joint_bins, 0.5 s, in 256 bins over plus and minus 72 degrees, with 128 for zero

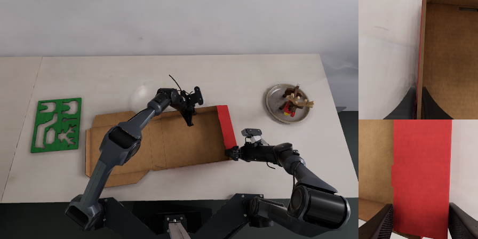R joints -24 84 -23 55 45 -64, 216 -232 61, 23 55 -81, 13 -84 -53, 55. L joints -36 146 -115 -33 50 63, 414 -88 16, 6 -49 -87, -99 -16 2, 3. Camera 7 -11 956, 37 -1 -93, -2 -100 0

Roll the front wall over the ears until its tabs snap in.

150 121 125 106 113 166 106 128 128 128 128 128 128 0
